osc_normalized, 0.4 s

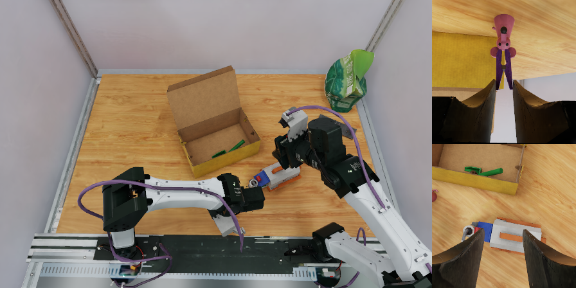R 244 -166 222, 67 48 -57, 58 -81 0, 49. L 172 59 101, 42 25 -87, -53 85 -1, 20. Camera -162 10 956, 50 2 -87, 1 -100 -1

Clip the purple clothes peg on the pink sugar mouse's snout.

[0.000, 0.000, 0.000, 0.000, 0.000, 0.000, -0.12, 0.001, 0.001, -0.044, 0.000, 0.004, -0.003, 1.00]
